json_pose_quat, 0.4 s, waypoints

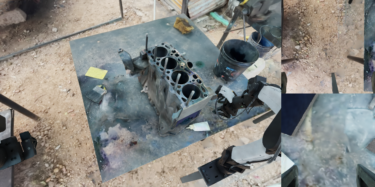R 243 -426 72, 42 34 -85, 56 -82 -5, 70. L 281 364 306, 48 3 -88, 4 -100 -1, 98. Camera 47 69 773, 50 -20 -84, -37 -93 0
{"right": {"position": [0.243, -0.426, 0.072], "rotation": [0.105, -0.920, -0.277, -0.258], "gripper": 0.070}, "left": {"position": [0.281, 0.364, 0.306], "rotation": [0.011, -0.968, -0.018, -0.248], "gripper": 0.098}}

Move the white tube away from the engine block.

{"right": {"position": [0.180, -0.341, 0.065], "rotation": [0.126, -0.809, -0.485, -0.308]}}
